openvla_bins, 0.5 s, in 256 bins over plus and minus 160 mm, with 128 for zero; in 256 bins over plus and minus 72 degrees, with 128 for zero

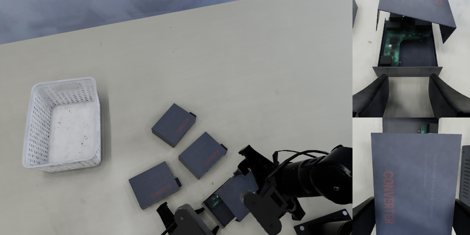R 162 148 557, -28 33 90, -62 -78 10, 74. L 65 226 559, 63 -18 75, 63 68 -36, 40. Camera 620, 0 -47 -88

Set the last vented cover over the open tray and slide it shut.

129 128 129 128 129 128 158 128 128 128 128 128 128 103
